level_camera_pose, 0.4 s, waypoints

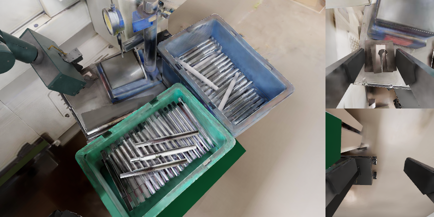R 360 495 -32, -1 100 0, 90 1 -43, 80. L -201 620 391, 36 89 27, 62 -1 -78, 49. Camera 668, 1 90 43, 100 -1 0
R590624242499600500590501457080 L450655348536589527562499422049

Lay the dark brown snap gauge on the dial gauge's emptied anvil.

L456641344559579516527499404039
